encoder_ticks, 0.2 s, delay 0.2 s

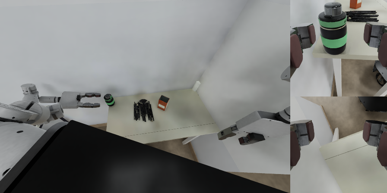R joints 50 100 77 103 -158 -43 -24, 342 -431 226, -3 0 -100, -2 100 0, 101. L joints -101 -50 44 -42 -82 114 111, 415 583 120, 48 -81 -32, -87 -50 -4, 102. Torso joints 348. Base. Head 18 53. Camera 59 19 839, 58 18 -80, 29 -96 -1
2621,3180,2924,3218,252,1556,1772,101,903,1478,2543,1572,1117,3341,3312,102,348,0,0,2048,2251,2647

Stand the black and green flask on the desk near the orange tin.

2651,3183,2920,3211,242,1518,1778,101,854,1535,2629,1846,1038,3303,3460,102,325,0,0,2049,2250,2645
